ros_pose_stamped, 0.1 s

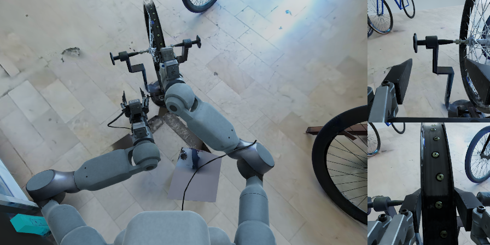R 744 54 633, 91 24 -34, 25 -97 -3, 37. L 605 173 554, 95 26 -15, 26 -97 -2, 63. Camera 73 -27 1507, 38 0 -92, -1 -100 0
right_pose: {position: {x: 0.7442, y: 0.0545, z: 0.6333}, orientation: {x: -0.812, y: -0.096, z: -0.569, w: 0.082}}
right_gripper: {position: 0.0372}
left_pose: {position: {x: 0.6046, y: 0.1733, z: 0.5538}, orientation: {x: -0.753, y: -0.094, z: -0.645, w: 0.092}}
left_gripper: {position: 0.0630}

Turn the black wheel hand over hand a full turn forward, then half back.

right_pose: {position: {x: 0.7815, y: 0.0634, z: 0.6583}, orientation: {x: -0.828, y: -0.100, z: -0.546, w: 0.075}}
right_gripper: {position: 0.0326}
left_pose: {position: {x: 0.5960, y: 0.1129, z: 0.4955}, orientation: {x: -0.742, y: -0.090, z: -0.659, w: 0.090}}
left_gripper: {position: 0.0643}
